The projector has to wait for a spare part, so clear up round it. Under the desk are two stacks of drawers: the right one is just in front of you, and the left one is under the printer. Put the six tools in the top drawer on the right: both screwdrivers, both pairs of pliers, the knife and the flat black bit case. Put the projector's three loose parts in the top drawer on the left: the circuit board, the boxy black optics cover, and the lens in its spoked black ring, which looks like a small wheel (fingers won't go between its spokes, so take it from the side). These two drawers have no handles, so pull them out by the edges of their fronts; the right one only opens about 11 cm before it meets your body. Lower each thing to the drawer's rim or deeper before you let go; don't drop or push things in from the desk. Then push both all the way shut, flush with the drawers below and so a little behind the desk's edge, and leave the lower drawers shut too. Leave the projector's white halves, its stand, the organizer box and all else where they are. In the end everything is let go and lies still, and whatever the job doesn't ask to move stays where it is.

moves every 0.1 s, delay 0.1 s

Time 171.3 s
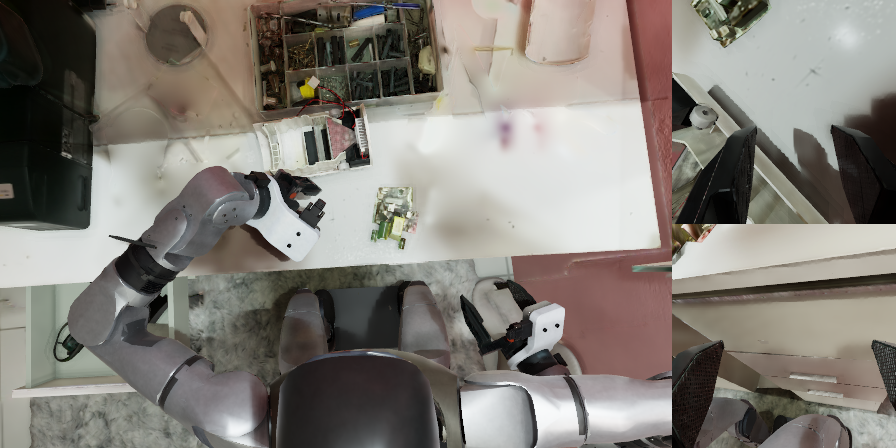C582 R549679246461545580591534525081e585625217 L488663276549587508440540431040e432631242

L537489495491495502500
L541488494490494502500
L535490493489489504500
L531490493489487504500
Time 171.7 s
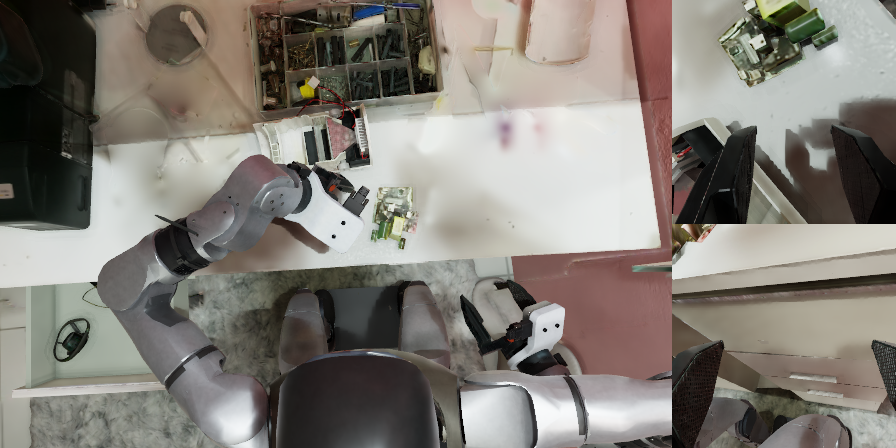C582 R549679246461545580591534525081e585625217 L501661275545589503446530421040e441629251

L522491494492490503500
L519491493492490503500e521482512
L518490493492490503500e521480510
L518491492493491503500
